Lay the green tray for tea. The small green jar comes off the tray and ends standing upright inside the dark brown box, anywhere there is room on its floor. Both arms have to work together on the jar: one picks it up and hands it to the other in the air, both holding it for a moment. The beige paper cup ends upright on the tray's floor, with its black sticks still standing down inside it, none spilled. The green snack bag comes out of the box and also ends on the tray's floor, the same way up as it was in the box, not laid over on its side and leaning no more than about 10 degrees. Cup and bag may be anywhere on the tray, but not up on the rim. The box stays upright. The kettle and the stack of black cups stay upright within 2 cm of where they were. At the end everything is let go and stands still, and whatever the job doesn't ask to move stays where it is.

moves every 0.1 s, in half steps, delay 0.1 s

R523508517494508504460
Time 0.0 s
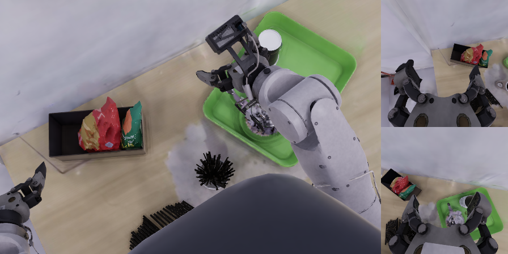C575 R511705344448557563578501563121e584701245 L411703283472560575594501534121e462696171

R548516533486518508460
R556518538485520507460
R554516539486518508472
R557518543486520508484
R554518537487520506494
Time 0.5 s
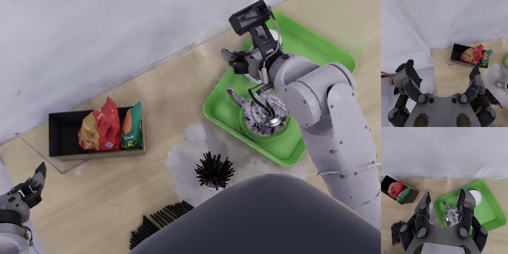C575 R522708352453561564585512552065e582701246 L411703283472560575594501534121e462696171

R554518537486520508500
R557518541484520509500
R554516539485520507500
R554516539486520508500
R557520541484522509500e508494535
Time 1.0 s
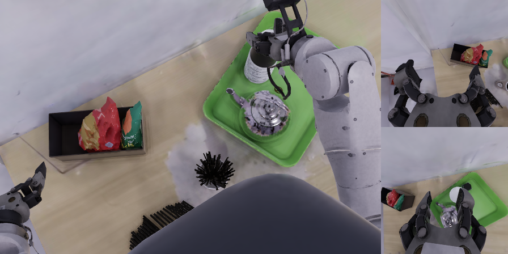C575 R536713361460566563591523534062e580701252 L411703283472560575594501534121e462696171

R551518536485518505500e513494533
R549520535483518504500
R550526538479524509500
R547530535475526510500
R538532529473524509500e510486548
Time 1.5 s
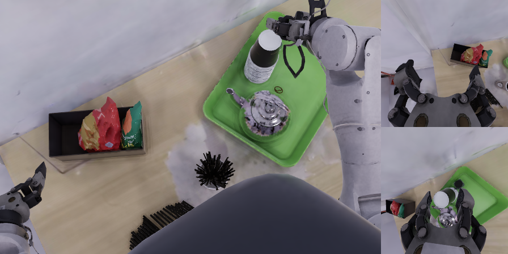C575 R548720370466574558594533511062e580699260 L411703283472560575594501534121e462696171

R527534525474522507500e514484548
R523538519473520505500
R510538512472518507500
R505538510471518508500
R504540508469520508500e509480544
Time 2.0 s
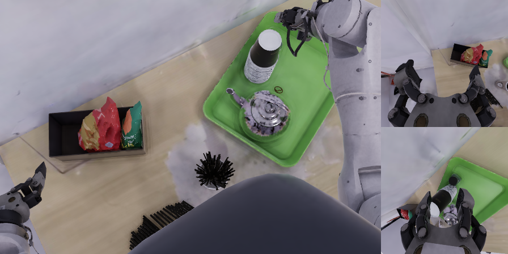C575 R553729374471585544590539484062e580696271 L411703283472560575594501534121e462696171

R504540506470520506500e515476544
R511540504471518502500
R507536503475516504500
R505526504482512502500
R506520502487508501500e513484522
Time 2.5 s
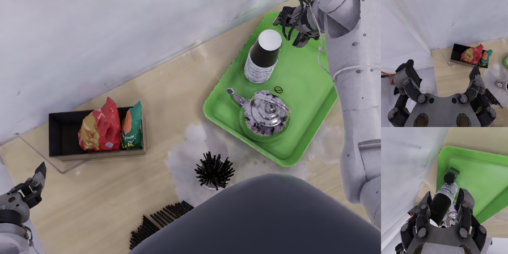C575 R554739375472592527584537460062e580691280 L411703283472560575594501534121e462696171

R506518500489508500500e519486518
R513518499491506496500
R509514499493506497500
R506512500492506499500
R506512500492506499500
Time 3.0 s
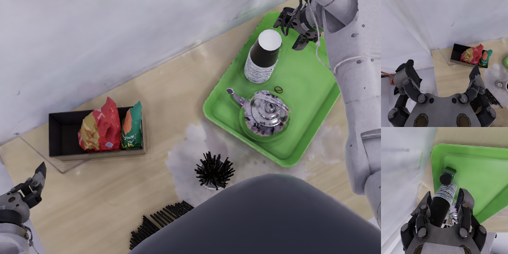C575 R555744374473594520581533452062e582689284 L411703283472560575594501534121e462696171

R507514498492506499500
R504508500e514492507
Re516494504
R508500501
R504502500
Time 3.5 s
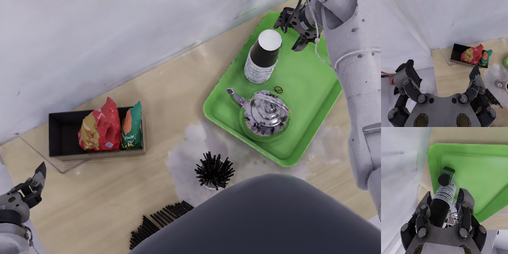C575 R556745374474595517580531448062e582687286 L411703283472560575594501534121e462696171

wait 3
R494530504
R486552510
R478552502
R480540503
R483534504
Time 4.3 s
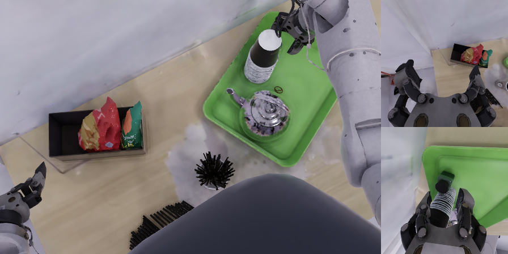C575 R555754376475595517580530448062e579686287 L411703283472560575594501534121e462696171

R484530503
R487520501
R489516500
R489514500
R489514500
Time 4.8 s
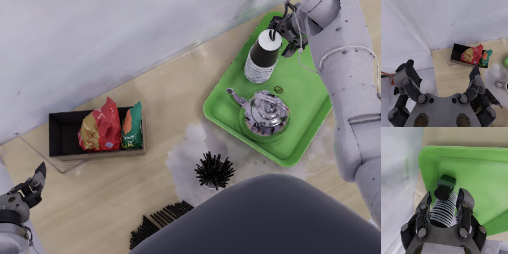C575 R552760377475595517580530448062e576685289 L411703283472560575594501534121e462696171

R489514500
R491514501
R491512501
R492506499
R494502500
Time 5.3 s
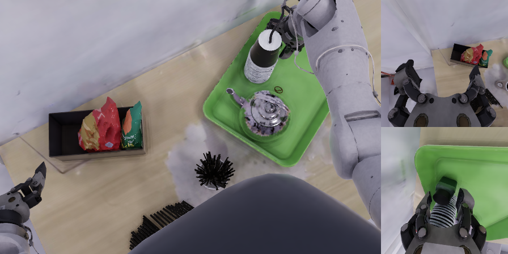C575 R551763377475595517580530448062e574684290 L411703283472560575594501534121e462696171

R496500500
hold
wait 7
R500500500500500500494
R500500500500500500494
R500500500500500500488
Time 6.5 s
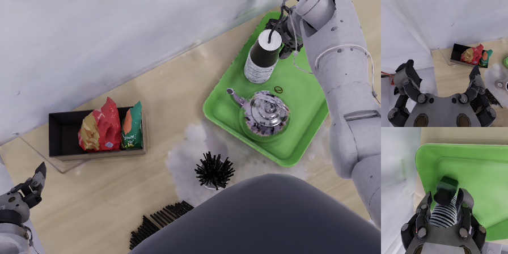C575 R551763377474595517580531448059e574684291 L411703283472560575594501534121e462696171

R500500500500500500488
R500500500500500500488
R501502498500500500488
R501502498500500500494
R500500500500500500494
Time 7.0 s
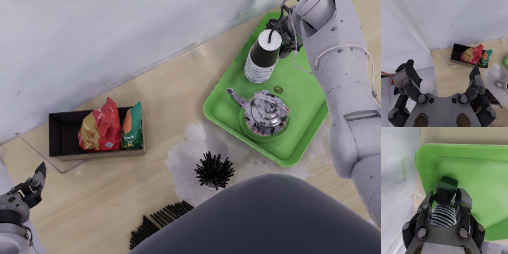C575 R551763377474595517580531448052e574684290 L411703283472560575594501534121e462696171

R500480500500500500494
R502462501500500500504
R506448507
R510448508
R508448507
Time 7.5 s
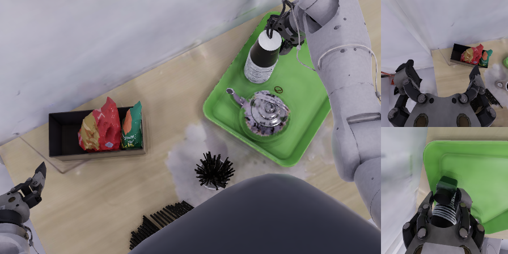C575 R550756377473595516579531448051e576685289 L411703283472560575594501534121e462696171

R508450507
R507468505
R507488505
R504500500
R504500501
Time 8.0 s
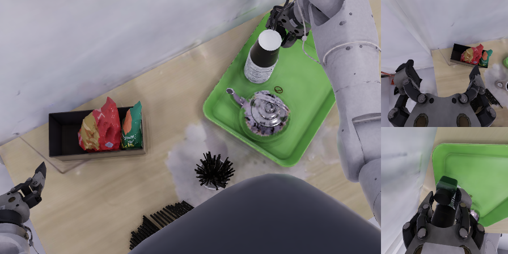C575 R551749378474595517580531448051e578685289 L411703283472560575594501534121e462696171

R504498501
R504498501
R504498501
R504498501
R504498501
R504498501
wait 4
R504472506506492500500 L500500500500500500460
R508442512511484498500 L500500500500500500460
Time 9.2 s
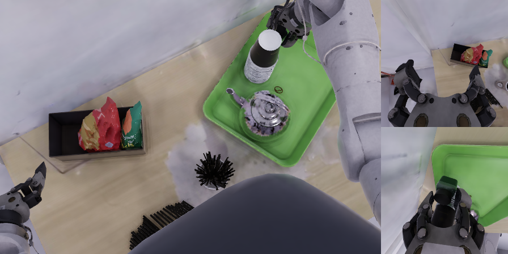C575 R551748378474595517580531449051e579685290 L411703283472560575594501534115e462696170

R512426519516480497500 L500500500500500500464
R508454514511488498500 L500500500500500500483
R508456512509488499500 L511502500503506503493
R507444509511484500500e542484507 L523502500504512506500
R512426519516482497500e551476511 L530508499504514508500
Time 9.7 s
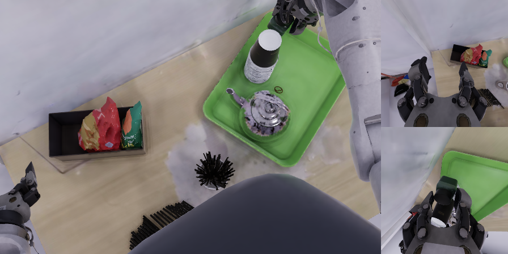C575 R552734380472593522586535464051e584684290 L413703283473558577595502531073e462696169

R516454515510488495500 L520504499502508505500
R506454507510486497500 L522506498502510505500
R495438502513480499500 L530504500505514508500
R496436505516480497500e547476505 L529508498504514508500
R483446489516478497500e551476500 L531508497504516508500
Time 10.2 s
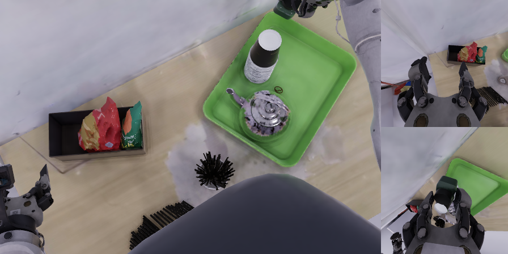C575 R553719382469591528591537481051e592680291 L419704283478553582597507521073e463694163

R479450477515474493500 L537506499507518509500
R475464480512478496500 L529508498504514506500
R467478473510480497500 L525508496502512505500
R455484460510478495500e533486493 L528504500504512508500
R445482454510476495500e538480495 L530508499504514508500
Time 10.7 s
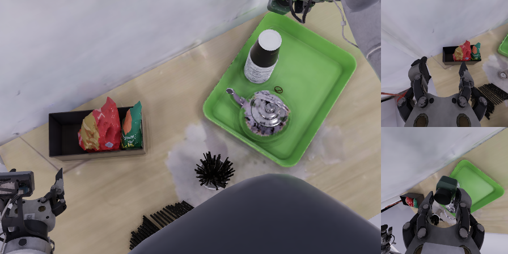C575 R546709377466588532594535503051e600677290 L426704283486548587599513509073e463692157

R455486455511478493500 L532506499505516508500
R451486454510478495500 L529508498505514508500
R445488452510478495500 L530510499504514508500
R466492470507486498500e521478506 L520510499500508504500
R465496468505484498500e528472506 L520508497502508505500
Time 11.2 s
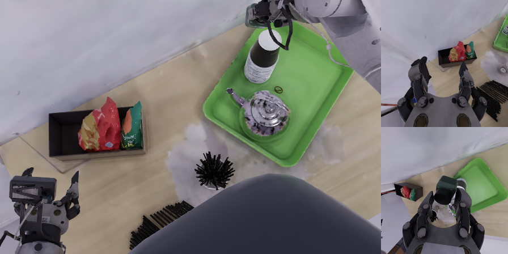C575 R533706365463587532592531524051e604676289 L433705283493542590598520498073e462690152

R465496461509480493500 L526506499504512506500
R449494449510476497500 L531512497504516508500
R449498447510476497500 L531510497504516508500
R450504445510476497500e511488504 L533512497504514508500
R451506443507474498500e511484506 L532510499504514508500
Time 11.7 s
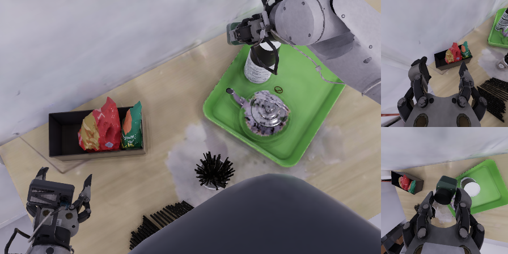C575 R522705354460586532587525542051e607673289 L439706283501538592596527488073e460689149

R459508444508474496500 L533514497504516508500
R457510443507476498500 L532512495505516508500
R458514441507476498500 L534514496504514508500
R459520440506474500500 L534516496504514508500
R459522438504474500500e499498502 L536514496504514506500
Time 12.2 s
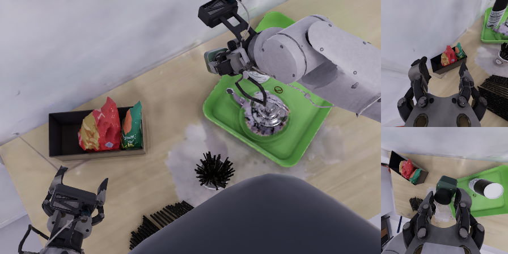C575 R512708340456585528576520562051e608672289 L447708283510534594591535478073e457687146

R462526437503476497500e499498504 L534516494504514508500
R477512464503484499500 L523512496502510505500
R477512466504484501500 L523514496502510505500
R467518451506480500500 L529514496504512506500
R461526434504474500500 L536518496504514506500
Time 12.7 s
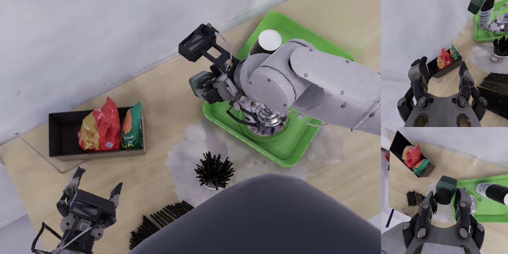C575 R504713328452585523565516575051e608673289 L454710282518531593586541470073e454685145

R473514458502484501500 L522512498502508505500
R474514460502484501500 L523512496502508505500
R468518449504478501500 L532516495504512506500
R460522436502474501500 L539524493504516508500
R474514460502486501500 L525516496502510505500
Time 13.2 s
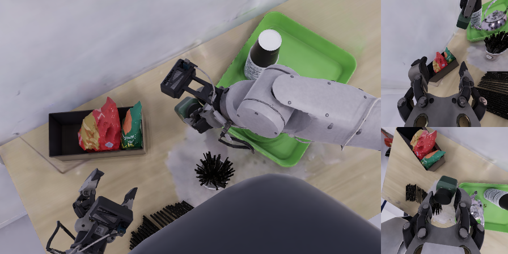C575 R497719315450585516550513586051e605675288 L462714281526528592581546463073e452685145

R472510460501484503500 L525516496504508506500
R466514449503478503500 L536520494505512508500
R460518440503476503500 L541526492504514508500
R472510460501484503500 L526518495503508503500
R478506468501488503500 L521514495501508503500
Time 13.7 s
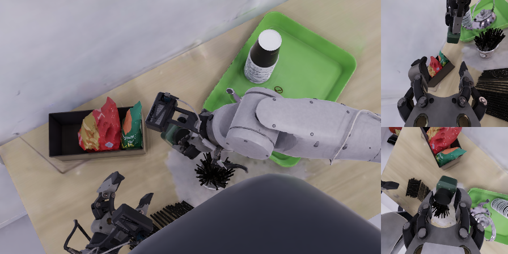C575 R491723303447584509535511593051e602679288 L470718280533526591574552458073e450684145

R478506473501488503500 L521514495502508505500
R477506470501488503500 L520512497502506505500
R481504478501492503500 L516512497501506503500
R484504481501492503500 L513508499
R487502484501494503500 L509508499501504503500
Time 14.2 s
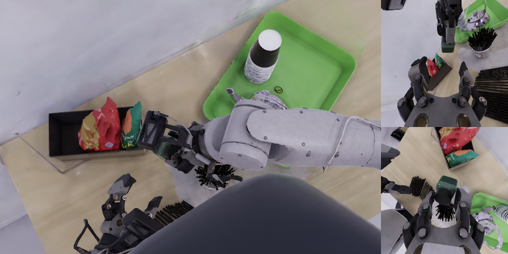C575 R487725297445584506526511596051e599680287 L474721279537526589570555455073e449685146

R488502487501494503500 L510506497
R488502487499494502500 L507506498501504503500
R490502488499494502500 L510506497
R489502489 L509506499501502503500
R490500492 L506504500
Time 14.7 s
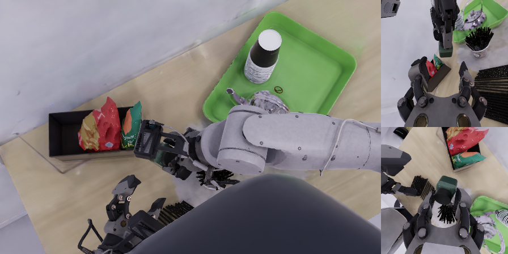C575 R485725293444583503521510597051e598681287 L476723279539526588568557453073e449685146

R493500497
R496498500
hold
R497498501
R497498501
R496498500
R496498500
R497498501
R497498501
R497498501
R497498501
R497498501
hold
L514506525500494500500
L526510546500488500500
L531508548501488498500
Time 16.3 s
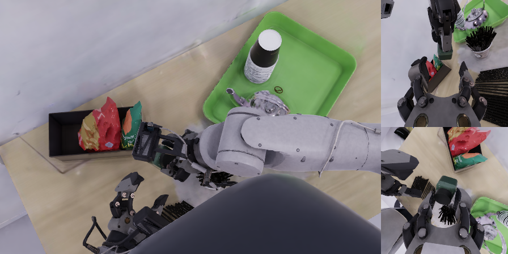C575 R484726293444583503521511597051e597681287 L478724282536526589569557455073e451686148

L521508540500490500500
L516508532500494500500
L512506526
L507506522
L504504518
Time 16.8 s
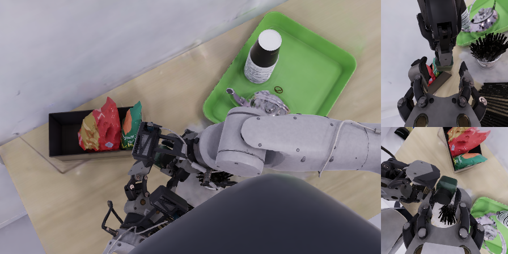C575 R484725293444583503521511597051e597681287 L483726291531526592571557460073e457691155

R498500499500498500504 L505504515
L506506513
L504506512
L504504512
L503502510
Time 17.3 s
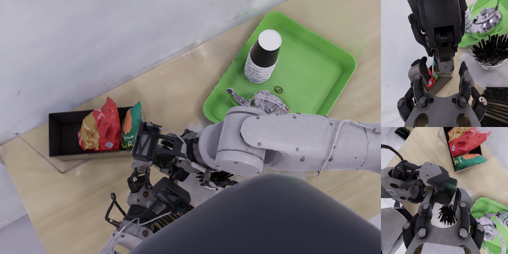C575 R484725293444583502520511597051e597681287 L484727294531525592571557460073e458693159

L502502505
hold
hold
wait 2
L500500500498498499492
L500500500498498499492
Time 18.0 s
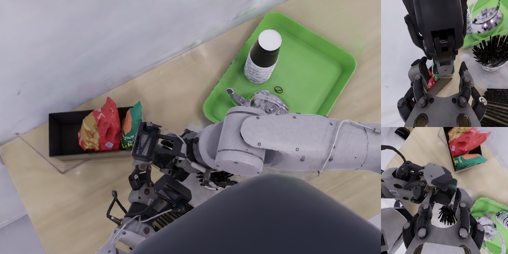C575 R484725293444583502520511597051e597681287 L484727295531526592572557460071e458693160

L501498498500500500484
L501500498500500500484
L501502498500500500484
L501502498500500500484
L501502498500500500484
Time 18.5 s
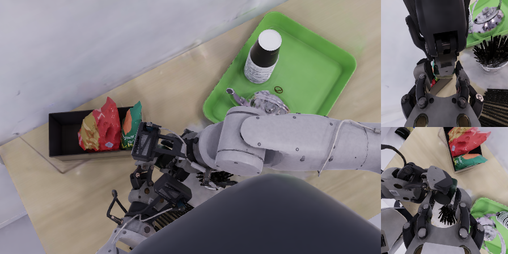C575 R484725293444583502520511597051e597681287 L484727296530526592572557460052e459693160

L501500498500500500492
L501500498500500500492
L501500498500500500492
hold
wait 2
R499500502500500500515
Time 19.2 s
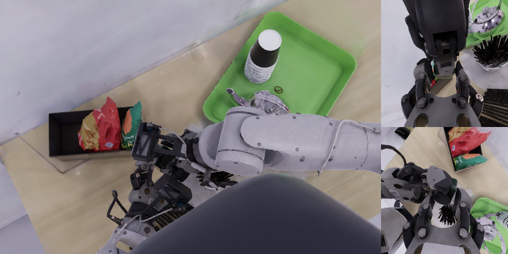C575 R484726293444583502520511597051e597681287 L484727295530526592572557460052e459693160

R499500502500500500515
R501500503500500500511
hold
hold
hold
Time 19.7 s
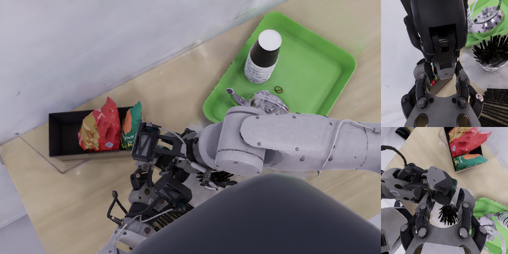C575 R483725293444583502519511597064e598681287 L484727295530526592572557460052e459693160

hold
R521480506494496504500
R541458511489492507500
R555458529494494511500
R561466536499496515500
R557480530500498511500
R553494524510502514500
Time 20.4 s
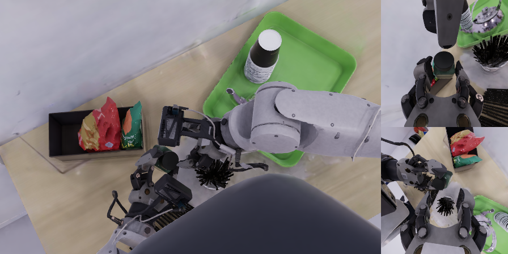C575 R493717297436576493512518598064e611672286 L484727295530526592572557460052e459693160

R552504520519506522500
R559518509520510520500 L486526493492500486490
R559524503519510518500 L471552487486500475490
R540520496512506509500 L465546491489498485490
R544528485510510508500 L465542491489498483490
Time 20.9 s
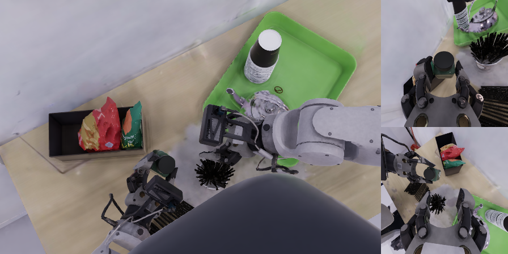C575 R504717301422562509516506599064e628657281 L482733293533528590577547457052e458693160

R548528480513516518500 L466552489486500475490
R547536473505510508500 L465544491487498484490
R540542462499512502500 L468534494490498488490
R537540458500518504500 L469536493490500481490
R540546445497516503500 L461544490488500481490
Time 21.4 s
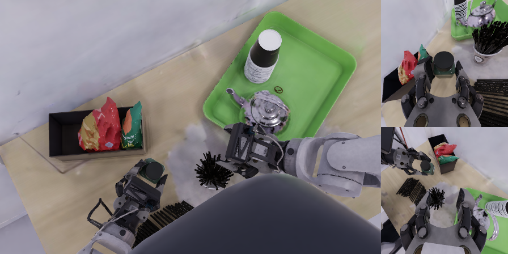C575 R513723298418552525529500596064e633649278 L476743291539531587583528452052e456693163

R536548443493516502500 L459542489488498481490
R534550442491520501500 L457542488488498481490
R530548443491520501500e507534458 L457540488490498481490
R523556451492518504500 L460542492491498484490
R517564461493518506500 L466546494492500486490
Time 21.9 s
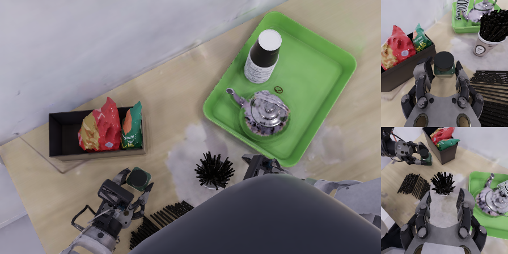C575 R522734286422551536544504590064e634654271 L468753287545531584587508450052e452694167

R515562467494516504500 L472544496493500489490
R508538478497510503500 L484528498496500494490
R499532491499508504500 L496520500
R494534500500506504500 L501516503
R491534501500506504500 L502518501
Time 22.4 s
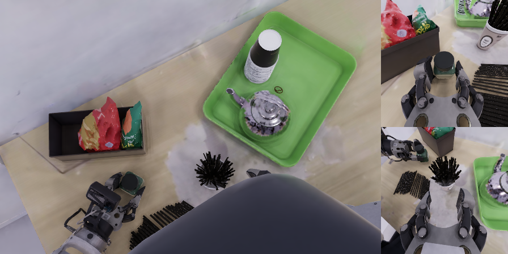C575 R524745281424549542553509584064e633664262 L463761286547531582587500450052e449694172

R493526502500504504500 L501514503
R494520500500504504500 L501512503
R496516500 L499510502
R494514498 L500508500
R496514499501502503500 L502508501
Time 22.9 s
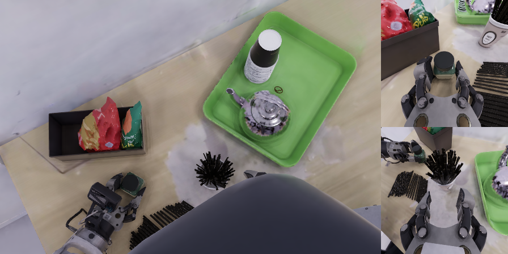C575 R523751282424547545555510583064e631670258 L463764286547531582587500450052e449694175

R496514499e493516480 L501508503
R496514499501502503500 L501508503
R498508499 L501504503
R498504499
hold
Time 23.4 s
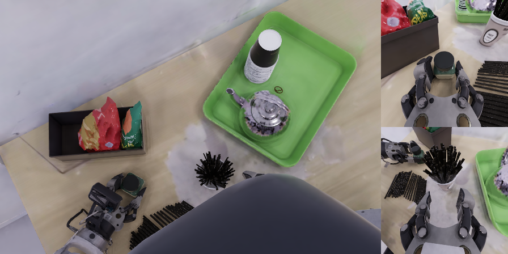C575 R522754282424545547557510582064e629672255 L463765286547531582587500450052e449694176

hold
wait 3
R500500500500500500530 L500502500500500500514
R500500500500500500530 L500500500500500500512
R500500500500500500519 L500500500500500500509
hold
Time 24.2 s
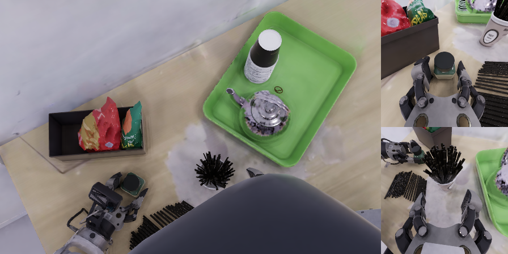C575 R522754282424545547556510582092e629673255 L463765286547531583587500450062e449694176

hold
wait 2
L499502497488498508500
L499500497476496519500
L498490499474494522500
L498490499475494521500
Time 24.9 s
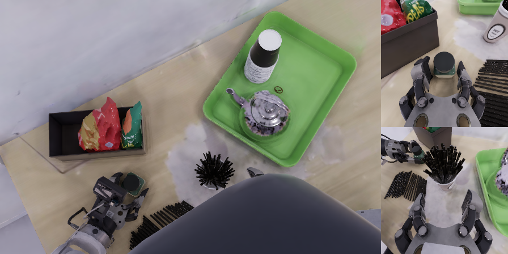C575 R522754282424545547556510582094e629673255 L463766286542545579587503451062e451695173

L503490499475494521500
L502490501475494521500
L502490501475494521500
L499490502475494521500
L502490501475496521500
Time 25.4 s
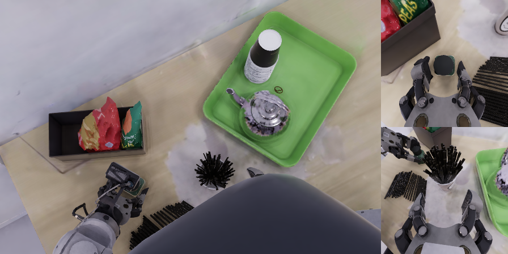C575 R522754282424545547556510582094e629673255 L462765286527570566589509455062e458696171

L502492501474496522500
L502490505474496522500
L504488508475496521500
R479516516 L504488508478496519500
R462528526 L502490505480496518500
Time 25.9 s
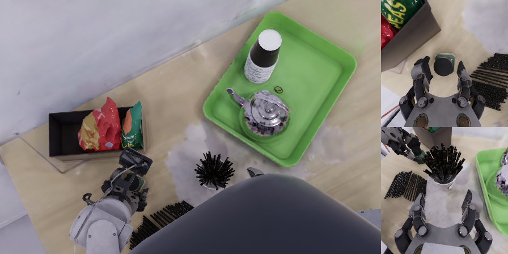C575 R521754282424545547556510582094e629673255 L462765285508588546588516455062e464697178

R462524528 L503494503484498513500
R466518522 L503496503484498513500
R472516517 L499496502484498515500
R475514514 L503494503484498513500
R485510507 L501498503491498507500
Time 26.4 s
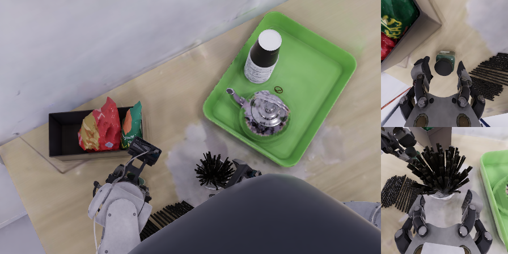C575 R514760288424545547557510582094e623680254 L462763285494595532587521455062e468697186

R487508506 L503498503493498506500
R488508504 L498500499491498507500
R487508506 L501498503491500507500
R488508504 L499498502493500508500
R488508504 L502498501493498506500
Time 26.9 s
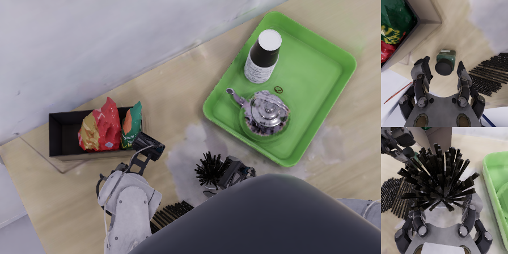C575 R510761290424545547557510582094e620683254 L462763285487596524586523454062e470697192

R488508504 L500498500492498505500e517496517
R490506503 L500498500493500506500
R496502500
hold
hold
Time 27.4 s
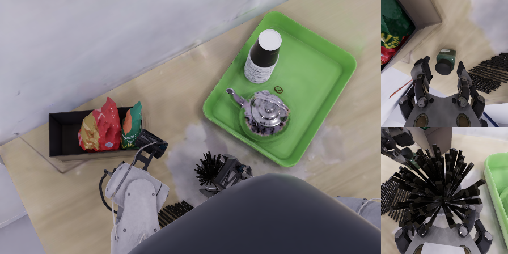C575 R509762291424545547557510582094e618685254 L462763285483597520585524454062e473696195

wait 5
R500500500500500500494 L500500500500500500494
R500500500500500500494 L500500500500500500494
R500500500500500500488 L500500500500500500488
R500500500500500500488 L500500500500500500488
R500500500500500500488 L500500500500500500488
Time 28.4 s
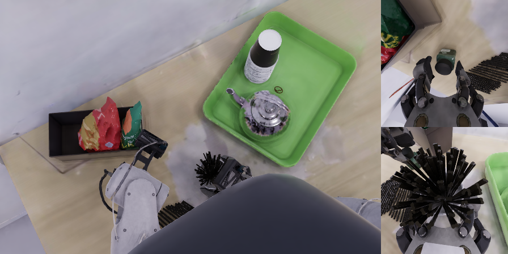C575 R508763291424545547556510582083e618685254 L462763285483597519585524454052e473696195

R500500500500500500488 L500500500500500500488
R500500500500500500488 L500500500500500500488
R500500500500500500488 L500500500500500500494
R500500500500500500494 L500500500500500500494
R500500500500500500494 L500500500500500500494
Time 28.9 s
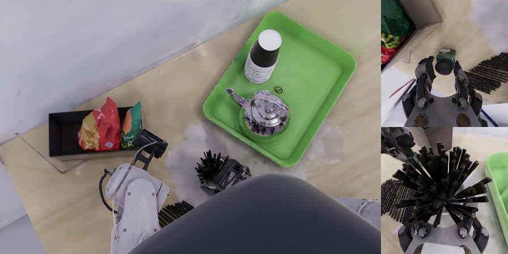C575 R508763291424545547556510582076e618684255 L462763285483597520585524454045e473696194

R500482500500500500494 L500476500507500498504
R500464500500500500504 L500450500515500499500
R501454503 L500440500523500500504
R503454503 L501442498527500502504
R501454503 L500442496527500502500
